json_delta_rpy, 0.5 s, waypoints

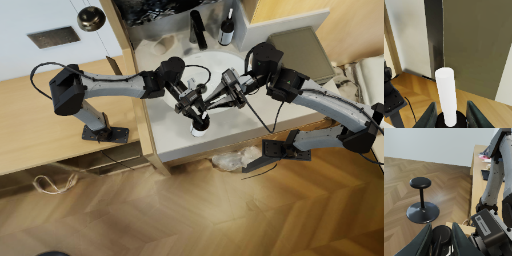R 24 -24 390, -54 83 -12, 84 55 5, 19. L 18 -14 278, -70 -71 -9, -72 70 4, 26. Camera -237 13 980, 30 1 -95, 8 -100 2

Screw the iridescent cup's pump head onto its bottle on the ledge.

{"right": {"position": {"x": 4.7, "y": 0.3, "z": -16.4}, "rotation": {"roll": -2.1, "pitch": 3.3, "yaw": -4.3}, "grip": 0.08}, "left": {"position": {"x": -3.1, "y": 3.4, "z": 12.7}, "rotation": {"roll": -2.0, "pitch": -1.0, "yaw": -1.3}, "grip": 0.00}}
